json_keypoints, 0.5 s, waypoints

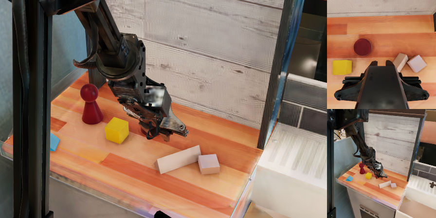R 342 79 54, 52 3 -86, 3 -100 -2, 16. Camera -124 -192 530, 67 39 -63, 50 -87 0
{"arm": {"points": [279.6, 75.7, 156.9, 341.2, 97.3, 54.6, 342.2, 61.7, 53.9]}}

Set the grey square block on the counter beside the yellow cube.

{"arm": {"points": [294.9, 32.1, 173.6, 344.6, 75.5, 67.5, 360.0, 8.1, 69.8]}}
